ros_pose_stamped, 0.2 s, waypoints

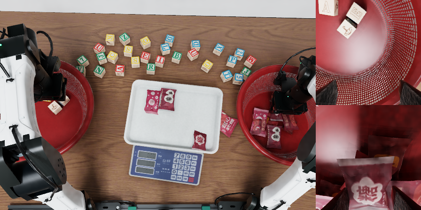R 333 -386 44, -2 1 -100, -6 -100 -1, 43. L 320 343 185, -1 0 -100, 0 -100 0, 62. Camera 27 70 913, 35 -4 -94, -1 -100 4
right_pose: {position: {x: 0.3335, y: -0.3857, z: 0.0441}, orientation: {x: -1.000, y: 0.027, z: 0.011, w: 0.005}}
right_gripper: {position: 0.0430}
left_pose: {position: {x: 0.3202, y: 0.3433, z: 0.1852}, orientation: {x: 1.000, y: 0.002, z: -0.003, w: 0.002}}
left_gripper: {position: 0.0622}

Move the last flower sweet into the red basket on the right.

right_pose: {position: {x: 0.3346, y: -0.3877, z: 0.0460}, orientation: {x: -0.999, y: 0.032, z: 0.009, w: 0.004}}
right_gripper: {position: 0.0438}
left_pose: {position: {x: 0.3205, y: 0.3432, z: 0.1852}, orientation: {x: 1.000, y: 0.001, z: -0.002, w: 0.002}}
left_gripper: {position: 0.0621}
